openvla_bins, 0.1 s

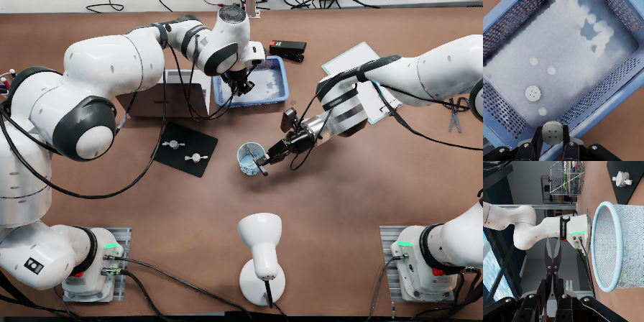R 59 5 920, -87 48 -15, 2 33 94, 17. L -17 -251 1071, 2 32 95, 82 54 -20, 27. Camera 1028, -2 -32 -95

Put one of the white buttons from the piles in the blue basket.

128 128 128 128 128 128 48 128 128 134 127 127 124 1
